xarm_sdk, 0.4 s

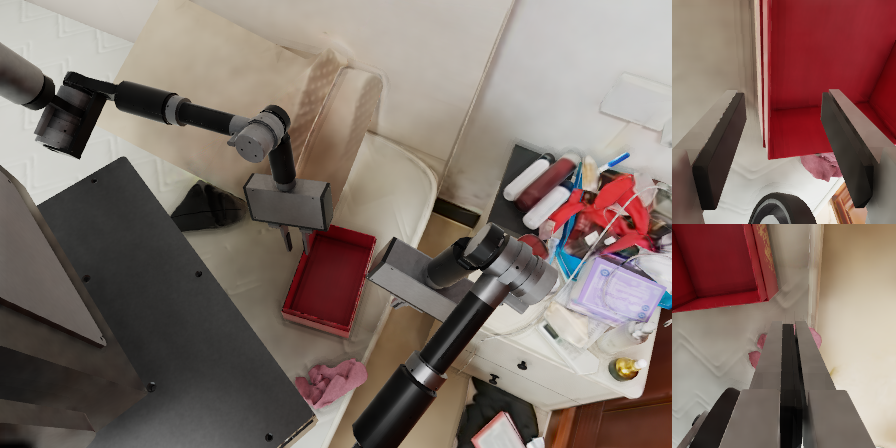R 419 -186 240, -13 18 -98, 39 -90 -22, 0. L 373 43 133, -16 -31 -94, 60 -79 16, 31. Camera 197 -299 1005, 28 34 -90, 78 -63 0
right.set_servo_cartesian([419.5, -186.5, 240.1, -167.5, 2.6, 24.1])
right.set_gripper_position(0)
left.set_servo_cartesian([372.9, 42.6, 133.1, 170.2, 18.2, 34.1])
left.set_gripper_position(319)

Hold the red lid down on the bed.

right.set_servo_cartesian([426.4, -115.7, 178.2, -162.7, 2.7, 33.3])
right.set_gripper_position(4)
left.set_servo_cartesian([367.6, 43.0, 111.4, 170.1, 18.9, 34.4])
left.set_gripper_position(312)
